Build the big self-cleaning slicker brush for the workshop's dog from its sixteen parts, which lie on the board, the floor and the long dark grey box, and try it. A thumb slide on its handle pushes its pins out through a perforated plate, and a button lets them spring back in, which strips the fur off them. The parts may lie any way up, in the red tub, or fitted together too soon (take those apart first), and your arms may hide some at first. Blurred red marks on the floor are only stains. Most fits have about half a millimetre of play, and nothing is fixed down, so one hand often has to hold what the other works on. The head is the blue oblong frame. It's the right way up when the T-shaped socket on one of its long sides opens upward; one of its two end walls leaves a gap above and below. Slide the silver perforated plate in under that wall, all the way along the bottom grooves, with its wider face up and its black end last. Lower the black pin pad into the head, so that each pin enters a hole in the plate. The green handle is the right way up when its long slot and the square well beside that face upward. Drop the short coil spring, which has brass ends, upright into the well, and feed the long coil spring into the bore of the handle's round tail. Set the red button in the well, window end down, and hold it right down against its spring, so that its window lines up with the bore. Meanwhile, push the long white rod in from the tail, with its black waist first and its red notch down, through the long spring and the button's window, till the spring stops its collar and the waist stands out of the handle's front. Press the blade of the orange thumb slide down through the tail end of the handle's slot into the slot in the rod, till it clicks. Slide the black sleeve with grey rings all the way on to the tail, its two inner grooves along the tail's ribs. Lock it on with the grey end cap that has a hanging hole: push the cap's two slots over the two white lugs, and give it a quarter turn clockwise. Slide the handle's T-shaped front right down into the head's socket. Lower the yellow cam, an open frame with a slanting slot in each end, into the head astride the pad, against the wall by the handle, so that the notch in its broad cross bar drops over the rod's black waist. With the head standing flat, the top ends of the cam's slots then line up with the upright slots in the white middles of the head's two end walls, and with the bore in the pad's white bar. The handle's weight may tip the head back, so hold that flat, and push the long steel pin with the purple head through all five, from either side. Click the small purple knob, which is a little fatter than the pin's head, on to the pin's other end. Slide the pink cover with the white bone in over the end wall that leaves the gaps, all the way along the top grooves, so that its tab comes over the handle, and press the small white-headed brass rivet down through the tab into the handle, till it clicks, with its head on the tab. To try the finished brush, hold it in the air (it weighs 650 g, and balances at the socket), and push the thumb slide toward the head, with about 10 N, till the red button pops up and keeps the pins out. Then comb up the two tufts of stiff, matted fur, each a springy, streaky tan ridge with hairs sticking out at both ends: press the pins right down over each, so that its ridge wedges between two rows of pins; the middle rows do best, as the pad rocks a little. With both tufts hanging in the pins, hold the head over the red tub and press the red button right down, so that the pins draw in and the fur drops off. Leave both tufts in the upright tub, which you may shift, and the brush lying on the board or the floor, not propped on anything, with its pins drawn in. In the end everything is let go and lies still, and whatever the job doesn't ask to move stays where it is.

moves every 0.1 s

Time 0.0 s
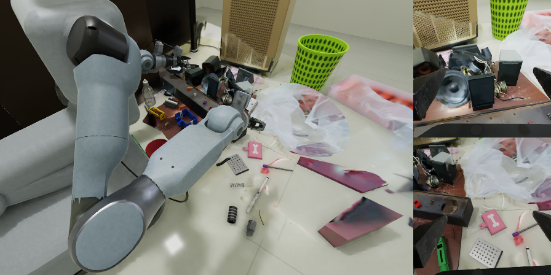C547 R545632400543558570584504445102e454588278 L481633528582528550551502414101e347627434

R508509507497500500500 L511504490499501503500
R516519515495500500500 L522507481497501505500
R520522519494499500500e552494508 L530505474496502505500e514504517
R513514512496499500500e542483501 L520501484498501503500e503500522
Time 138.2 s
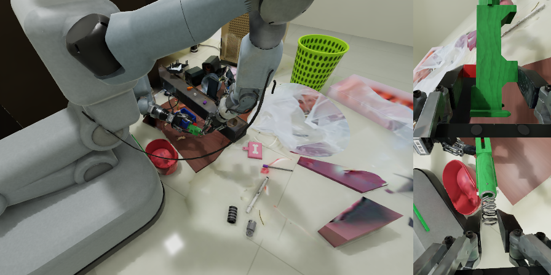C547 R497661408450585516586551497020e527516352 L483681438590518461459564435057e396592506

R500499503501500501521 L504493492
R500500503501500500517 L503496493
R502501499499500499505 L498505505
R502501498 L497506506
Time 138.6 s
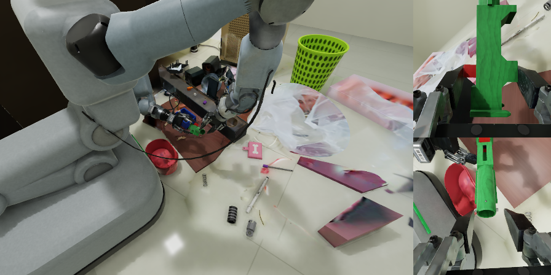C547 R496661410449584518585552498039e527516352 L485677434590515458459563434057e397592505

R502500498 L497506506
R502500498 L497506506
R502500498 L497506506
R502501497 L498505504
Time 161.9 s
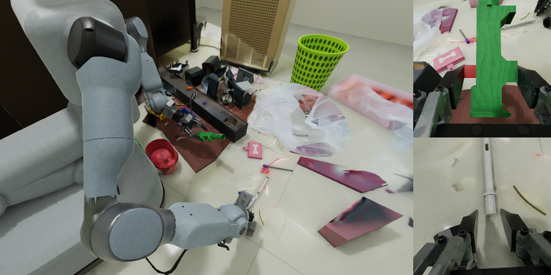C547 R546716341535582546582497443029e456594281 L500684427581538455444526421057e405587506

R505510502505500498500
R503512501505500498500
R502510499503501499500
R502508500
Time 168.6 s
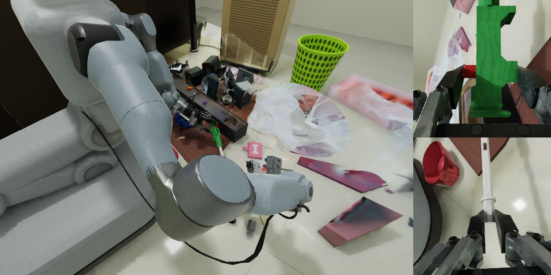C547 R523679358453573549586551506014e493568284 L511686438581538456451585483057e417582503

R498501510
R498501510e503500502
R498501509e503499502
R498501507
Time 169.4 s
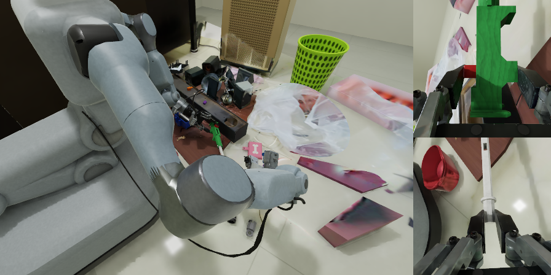C547 R522680363453573549586551506014e494570285 L511686438581538456451585483057e417582503

hold
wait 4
R497501509
R497502516
R497502515
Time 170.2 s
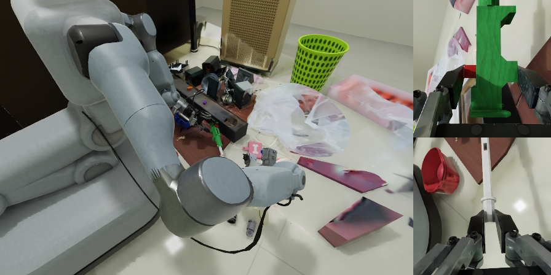C547 R522680367453573549586551506014e493572286 L511686438581538456451585483057e417582503

R498501512
R498501511
R498501510
R499501506
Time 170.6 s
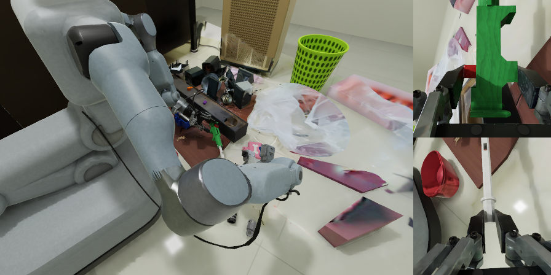C547 R521681371453573549586551506014e494575287 L511686438581538456451585483057e417582503

R499501505
R499501507e503498502
R499500505e503497501
R499500504
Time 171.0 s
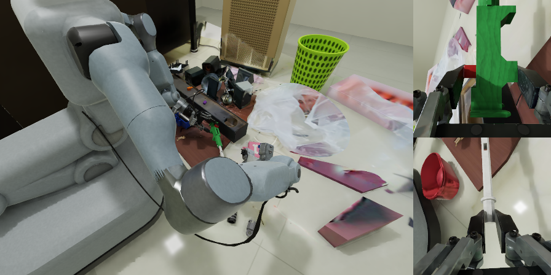C547 R521681373453573549586551506014e494575288 L511686438581538456451585483057e417582503

R499500505
R499500505
R499500503
R500500501
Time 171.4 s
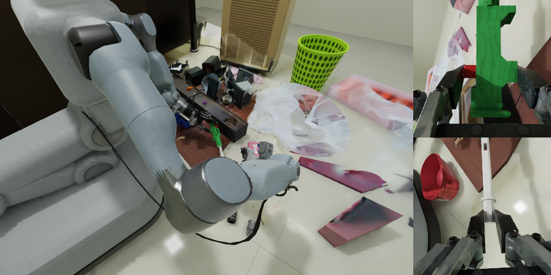C547 R521681374453573549586551506014e494575288 L511686438581538456451585483057e417582503

R500500501
hold
R498502509
R497503518
R496503523
R497502523501500499490
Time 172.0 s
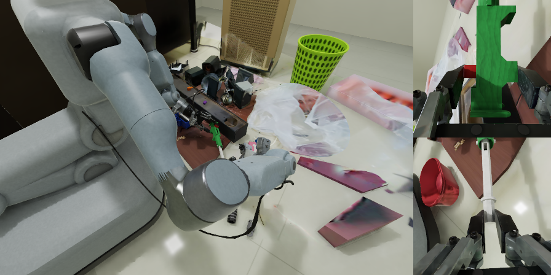C547 R519682381453573549586551506014e494580290 L511686438581538456451585483057e417582503

R497502522
R497502519
R498501512
R499501509
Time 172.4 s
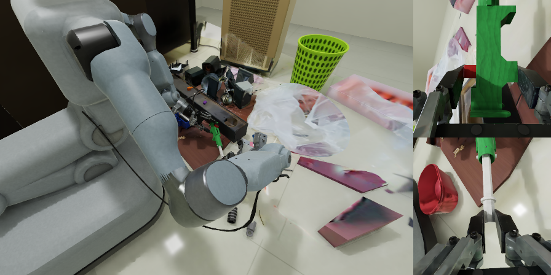C547 R519683387453573549586550507014e494583292 L511686438581538456451585483057e417582503

R499501509
R499501510e505499504
R499501509e505498503
R499500505
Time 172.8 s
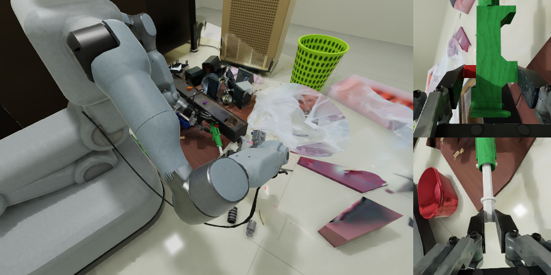C547 R518683391453573549586550507014e496584294 L511686438581538456451585483057e417582503

R499500505
R498501507
R498501508
R499501504
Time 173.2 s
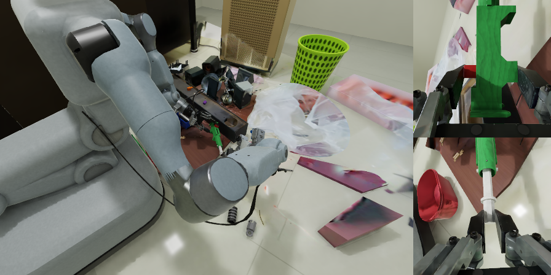C547 R518684393453573549586550507014e496585295 L511686438581538456451585483057e417582503

hold
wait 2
R498501510
R497502519
R498501515
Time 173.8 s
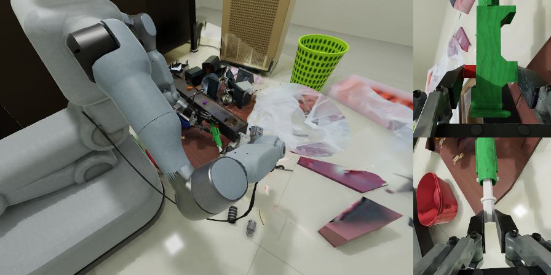C547 R517684397453573549586550507014e496588297 L511686438581538456451585483057e417582503

R498501512
R498501513
R498501513e505501506
R498501510e506498504
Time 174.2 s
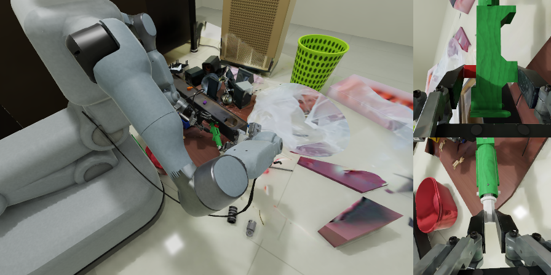C547 R516685403453573550586550507014e497590299 L511686438581538456451585483057e417582503

R499501507
R499500506
R499501507
R499501505
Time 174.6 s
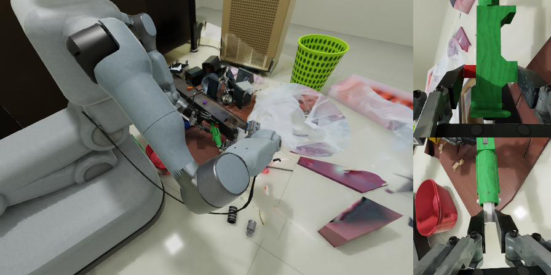C547 R516685405453573549586550507014e499590301 L511686438581538456451585483057e417582503

R499501505e505496502
R499501505e506495502
R500500502
hold
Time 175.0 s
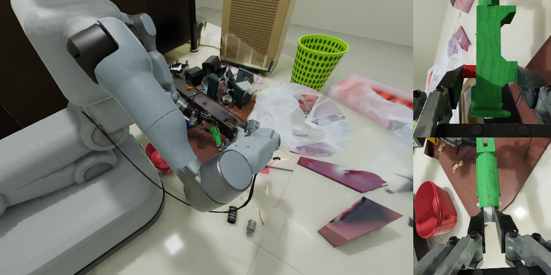C547 R516685407453573549586550507014e500589302 L511686439582538456451585483057e417582503

hold
hold
R499499500500500500527
R499499500500500500527
R500500500500500500522
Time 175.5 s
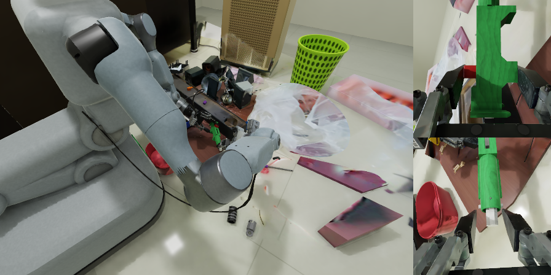C547 R515685407453573550586551507036e500589302 L511686438581538456451585483057e417582503

R501501499500500500507
R501501499
R502502499
R502502499
R502502499
R502501499
R501501499
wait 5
R507488491500502500500
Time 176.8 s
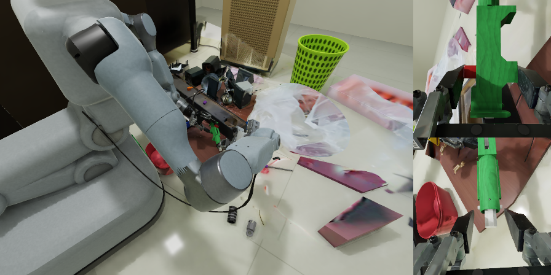C547 R516684407453573550586551507040e500588301 L511686438581538456451585483057e417582503

R513475482500504501500
R505477483501509504529
R489486490502514508529
R480494492502516510520
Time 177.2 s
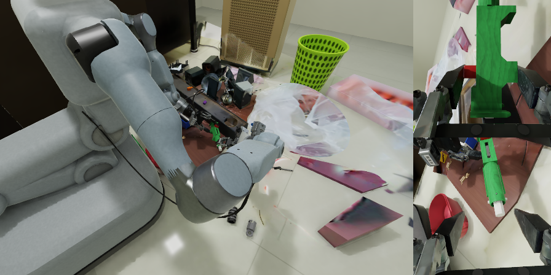C547 R516676402456567560582558494066e497581293 L511686438581538456451585483057e417582503

R482496493502516509505e492477480
R484496495502516508500e495476484
R484499494501515509500
R485499497502515509500
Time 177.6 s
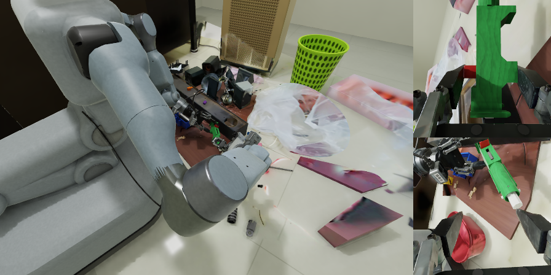C547 R511675400465560572570568478068e494573286 L511686438581538456451585483057e417582503

R488499498502516509500
R488499499502516509500
R488500499503515509500
R489500500503515509500
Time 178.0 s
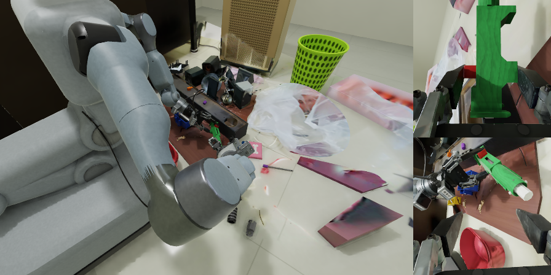C547 R507675400476552582554577466068e490570283 L511686438581538456451585483057e417582503

R491501500502516509500
R491501502502516509500
R491501502502516509500
R491501504503516509500
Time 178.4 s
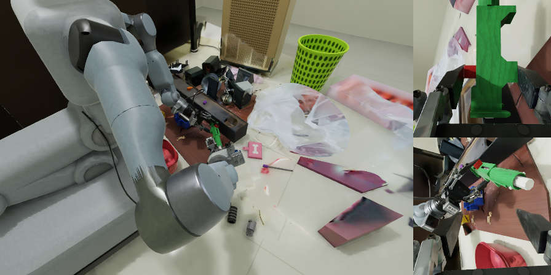C547 R504675400491547588534584458068e486569280 L511686438581538456451585483057e417582503

R492502505503516509500
R494503505503516509500
R495503506503516509500
R496504507503517509500
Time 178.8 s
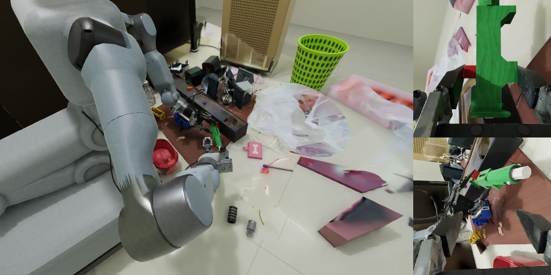C547 R502677402507543590512589456068e480574278 L511686438581538456451585483057e417582503

R496503508503517509500
R497504508503516509500
R499504509503516509500
R500505509503517509500
